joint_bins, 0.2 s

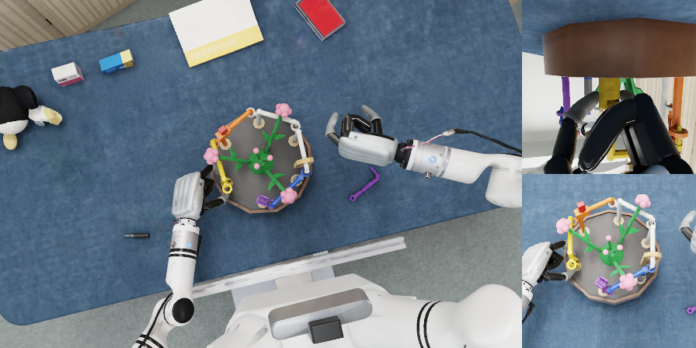R joints 38 -60 0 -98 -118 60 284, 381 -189 222, 74 -12 -66, 2 99 -15, 48, tips -24 95 124, -38 136 140, -30 83 79, -44 83 63, -60 81 54. L joints 11 -111 -30 -92 97 31 13, 315 105 77, 10 -96 -27, 99 11 0, 23, tips 17 98 120, 42 120 139, 32 81 77, 43 81 61, 56 86 48. Camera 225 42 1008, 10 -2 -99, -24 -97 0

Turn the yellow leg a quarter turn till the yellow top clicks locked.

128 128 128 128 128 128 128 55 130 133 122 128 118 126 128 128 128 128 128 128 128 128 128 128 128 128 128 128 128 128 107 129 126 131 128 133 129 128 128 128 128 128 128 128 128 128
